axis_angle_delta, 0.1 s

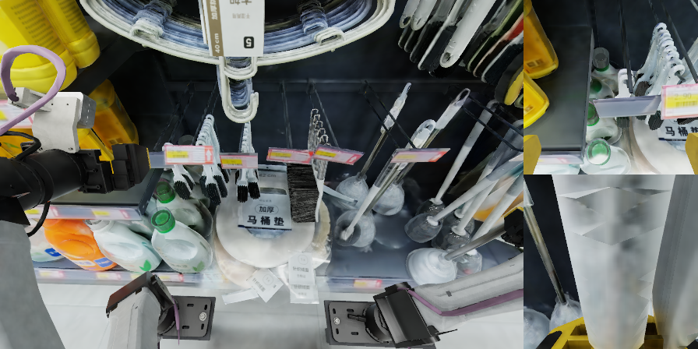R 217 -591 399, 93 -34 -16, -35 -94 -2, 8. L 193 274 598, 84 -2 -55, -1 -100 1, 94. Camera -58 6 862, 63 3 -77, 3 -100 -1

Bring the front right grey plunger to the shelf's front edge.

right position: 0.1 0.6 -0.6; rotation: -0.90 -0.41 -0.14 0.2; gripper: 0.0
left position: 0.0 0.0 0.0
